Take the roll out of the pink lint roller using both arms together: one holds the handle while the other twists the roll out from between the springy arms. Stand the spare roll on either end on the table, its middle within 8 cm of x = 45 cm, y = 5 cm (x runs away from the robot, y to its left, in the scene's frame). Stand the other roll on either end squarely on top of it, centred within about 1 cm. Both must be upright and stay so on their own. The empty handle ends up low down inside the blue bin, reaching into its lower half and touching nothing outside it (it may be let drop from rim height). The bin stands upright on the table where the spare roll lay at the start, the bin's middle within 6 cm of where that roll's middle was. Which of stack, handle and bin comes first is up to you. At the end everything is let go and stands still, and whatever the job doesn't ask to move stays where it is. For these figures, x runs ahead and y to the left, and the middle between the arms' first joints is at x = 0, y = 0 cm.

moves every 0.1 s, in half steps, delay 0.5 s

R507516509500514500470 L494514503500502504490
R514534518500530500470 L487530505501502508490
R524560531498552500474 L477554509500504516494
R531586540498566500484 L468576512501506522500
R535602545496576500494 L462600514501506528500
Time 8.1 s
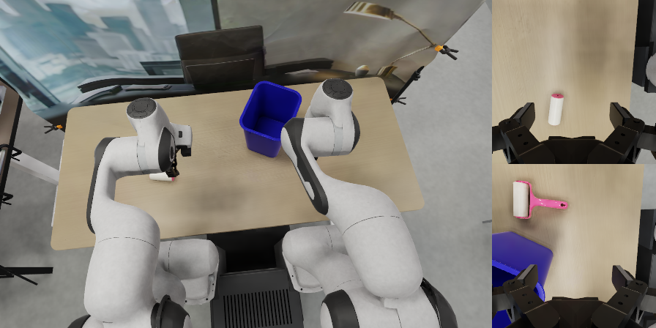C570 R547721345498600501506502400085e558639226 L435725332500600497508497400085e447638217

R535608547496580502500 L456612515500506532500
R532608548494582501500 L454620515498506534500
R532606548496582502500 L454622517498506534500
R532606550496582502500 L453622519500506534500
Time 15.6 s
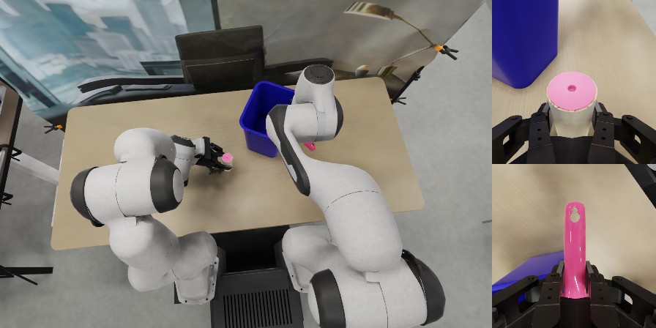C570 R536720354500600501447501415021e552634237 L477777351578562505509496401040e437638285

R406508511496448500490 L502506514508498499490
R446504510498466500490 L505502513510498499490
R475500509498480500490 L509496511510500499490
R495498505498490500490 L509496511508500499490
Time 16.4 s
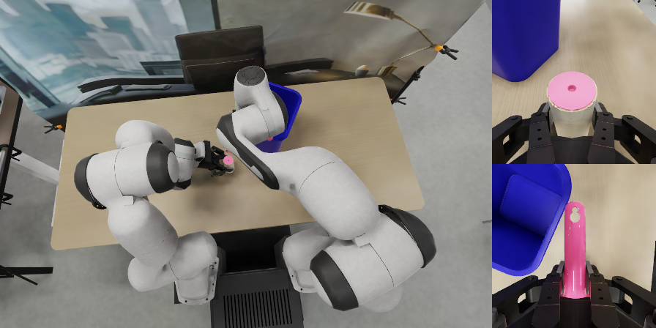C570 R499723355500600500506500400021e552631251 L478785352581558506510496401040e433644295

R506496499
R504496498
R504498497
R502498496
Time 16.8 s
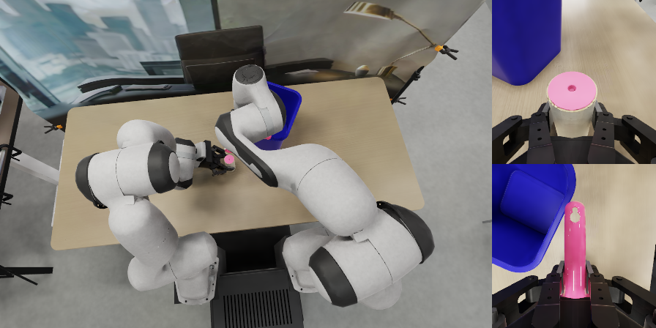C570 R498723356500600500509500400021e552631253 L479785354581558507510499400040e433644295

R500498496
R501498494
R502498496
R502498496
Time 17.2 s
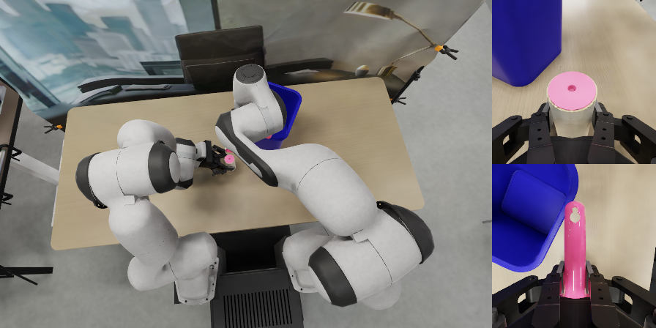C570 R499723357500600500510500401021e551631253 L479785354581558508510500400040e433644296

R502500496
R502500496
R502502496
hold
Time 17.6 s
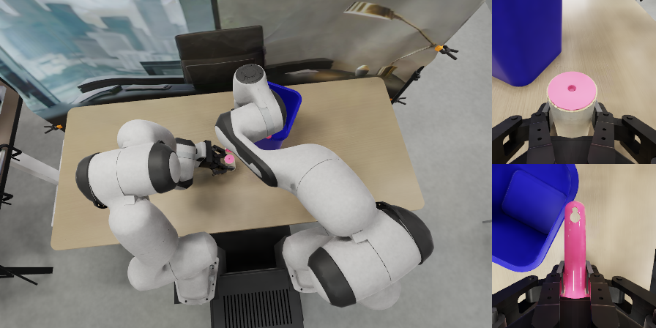C570 R498723356500600501510501401021e551631252 L479785354581558508510500400040e433644296

hold
hold
L500500500500500500535
L500500500500500500535
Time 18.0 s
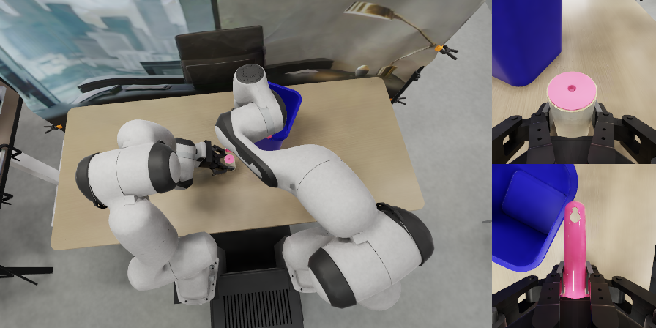C570 R499723356500600500510500400021e551631252 L479785354581558508510500400040e433644296

L500500500500500500535
L500500500500500500527
L478482497500500500517
L456464495500500500508
L434436492492498499500
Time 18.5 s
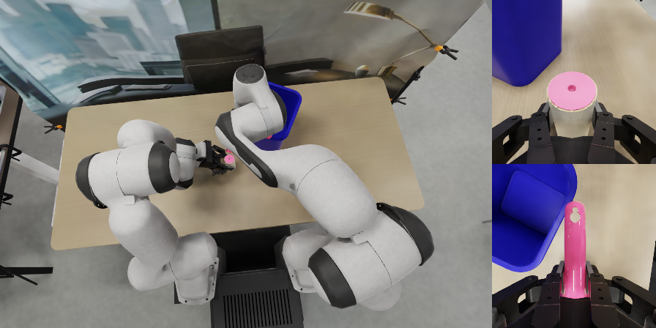C570 R499723356500600500510500400021e551631252 L479785354581558508510500400044e433644296

L421412490484498498500
L436392492459494493500
L458382495437492488500
L478378499421490484500
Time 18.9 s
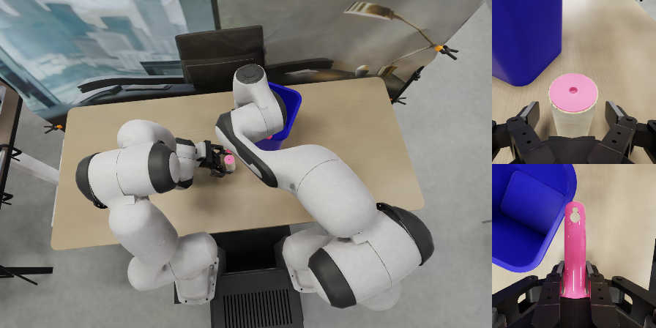C570 R499723356500600500510500400021e551631252 L478785354581558508510500400075e433643295

L488384503413490483500
L490388503407490485500
L487392505405492484500
L485396504405492484500
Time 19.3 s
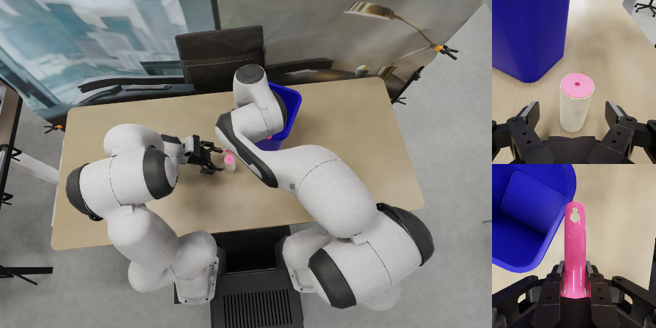C570 R499723356500600500510500400021e551631252 L469774354584554503512489401075e432640289

L483400508405492483500
L483404508403492482500
L483404510403492482500
L485408510407492483500
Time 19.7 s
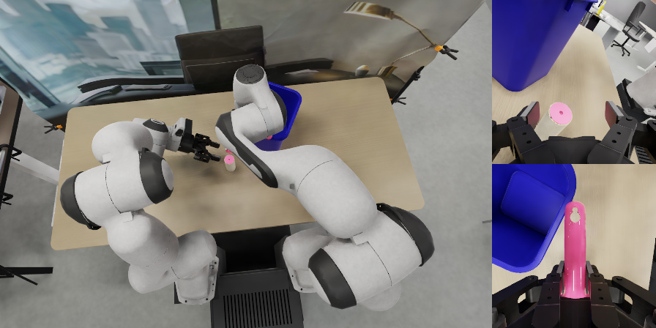C570 R499723356500600500510500400021e551631252 L469755355590543488513448415075e431639286

L486408514412492481500
L490424513427492485500
L491440511441494487500
L493464507461496493500
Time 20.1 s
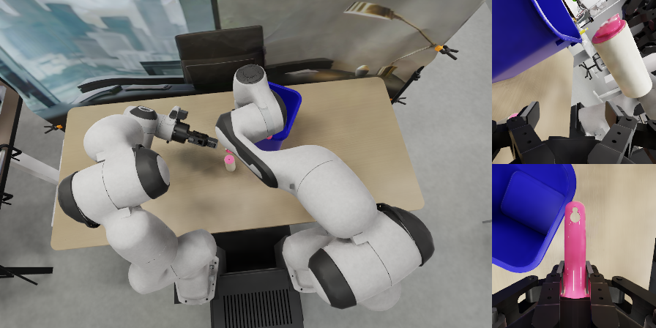C570 R499723356500600500510500400021e551631252 L468738356594524477509415448075e429640288

L493480505476498497500
L496490503486500498500
L496494502490500499500
L496494502492500499500
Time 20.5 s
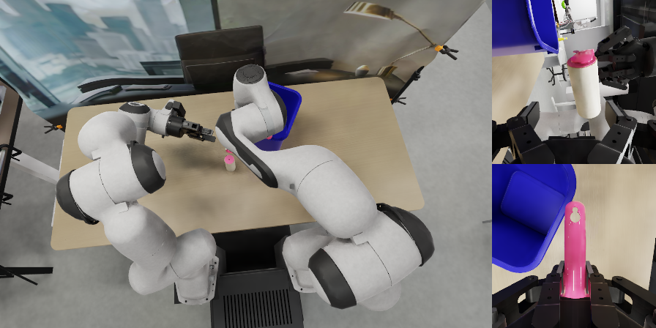C570 R499723356500600500510500400021e551631252 L467725358597506475502401486075e426642290

L496494502492500499500
L496496502
L496498502
hold
